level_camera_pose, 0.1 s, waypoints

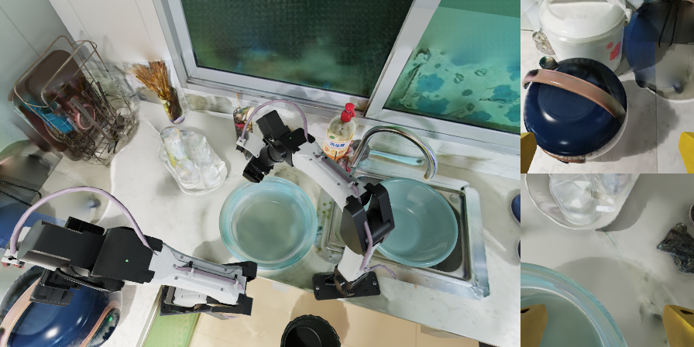R -28 789 477, -49 84 25, 44 -1 90, 75. L -400 577 131, -80 60 11, 13 0 99, 94. Camera 972, -1 87 49, 100 1 0
R493697369451584525544499590075 L400644283420560511513500599094

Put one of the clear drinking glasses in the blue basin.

R483701371449585513526501596076 L400644283420559511513500599094
